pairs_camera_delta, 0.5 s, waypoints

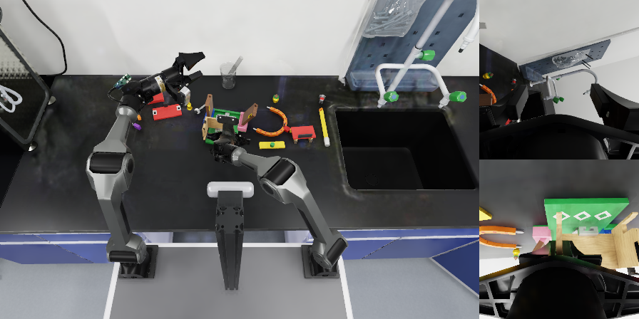R -37 -100 1169, 9 -32 94, -99 -16 4, 8. L -128 -299 942, 82 -48 32, 19 -29 -94, 86. Camera 1038, 2 -50 -87

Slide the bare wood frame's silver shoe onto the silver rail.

R: position x=+10 y=+2 z=+3 rotation rx=+0.0 ry=+2.3 rz=-0.2 grip=-8 | L: position x=+0 y=+0 z=+0 rotation rx=+0.0 ry=-0.1 rz=+0.0
